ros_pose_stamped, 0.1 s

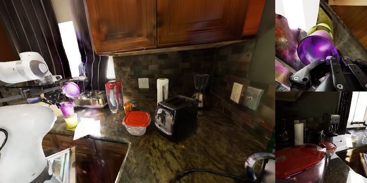R 66 387 173, 12 13 -98, -99 1 -12, 6. Camera 222 -421 426, 48 83 -29, 85 -52 -7
pose: {position: {x: 0.0661, y: 0.3873, z: 0.1730}, orientation: {x: -0.705, y: 0.703, z: 0.004, w: 0.088}}
gripper: {position: 0.0063}

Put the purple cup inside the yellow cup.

pose: {position: {x: 0.0699, y: 0.3885, z: 0.1707}, orientation: {x: -0.707, y: 0.701, z: 0.003, w: 0.090}}
gripper: {position: 0.0000}
